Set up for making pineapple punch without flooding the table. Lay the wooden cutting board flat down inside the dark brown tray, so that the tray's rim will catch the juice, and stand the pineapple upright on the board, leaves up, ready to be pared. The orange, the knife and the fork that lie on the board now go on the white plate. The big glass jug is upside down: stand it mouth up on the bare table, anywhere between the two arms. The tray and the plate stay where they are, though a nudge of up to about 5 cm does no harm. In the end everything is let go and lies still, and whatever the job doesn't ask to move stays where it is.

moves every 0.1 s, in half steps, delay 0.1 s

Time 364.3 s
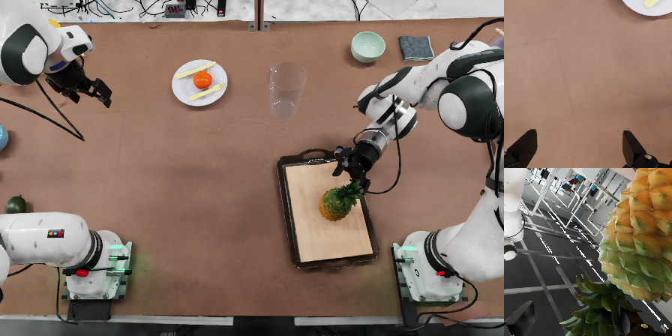C569 R556707314440476423554558440089e607614331 L383681371500600499598500482089e372589254

R474506494508502492500
R476500494508502492500
R478500494508502492500
R480500494506502494500
R482502494506502494500
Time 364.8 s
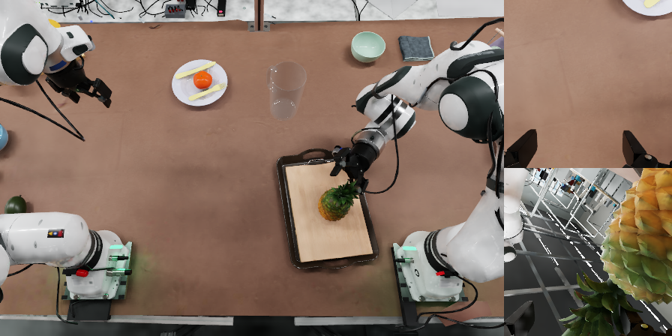C569 R555707314440477423555559440089e607613330 L383681371500600499598500482089e372589254

R484502494506502494500
R484502496506502494500
R484502496506502494500
R486502494506502494500
R490502494504504494500
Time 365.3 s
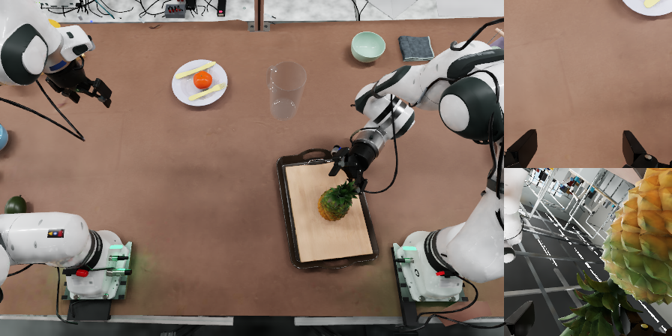C569 R554707314440478423555559441089e607613330 L383681371500600499598500482089e372589254

R494502494504504496500
R498502496
R498502496
hold
hold
